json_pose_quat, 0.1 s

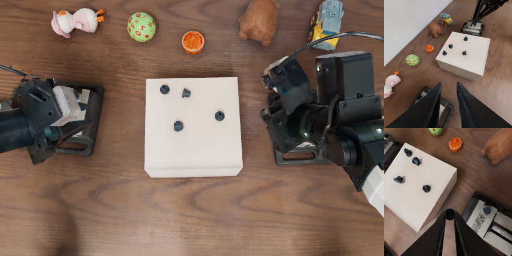R 338 -129 151, 39 38 -84, 54 -83 -13, 15. L 310 181 203, 40 -69 -61, -89 -45 -9, 26. Camera 151 -2 712, 27 1 -96, 3 -100 -1
{"right": {"position": [0.338, -0.129, 0.151], "rotation": [0.139, -0.924, -0.253, -0.250], "gripper": 0.015}, "left": {"position": [0.310, 0.181, 0.203], "rotation": [0.199, 0.752, -0.487, 0.397], "gripper": 0.026}}

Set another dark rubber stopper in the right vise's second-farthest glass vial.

{"right": {"position": [0.362, -0.187, 0.139], "rotation": [0.033, -0.972, -0.064, -0.224], "gripper": 0.011}, "left": {"position": [0.304, 0.221, 0.203], "rotation": [0.183, 0.813, -0.385, 0.396], "gripper": 0.027}}
